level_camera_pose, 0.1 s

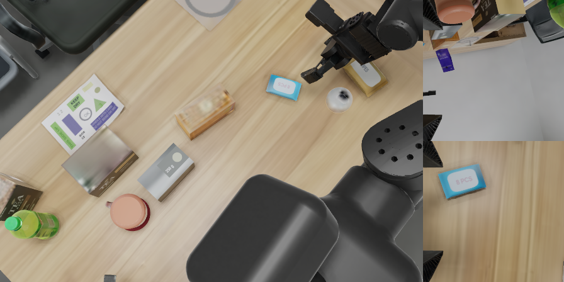R 270 1007 455, -26 95 16, 60 3 80, 107. L -212 905 -68, 8 -11 99, 23 -97 -12, 108. Camera 1109, 0 97 23, 100 0 0
R568752364474595516560503580107 L447726233508489599523403488108

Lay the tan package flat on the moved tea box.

R593753363478595523574501568106
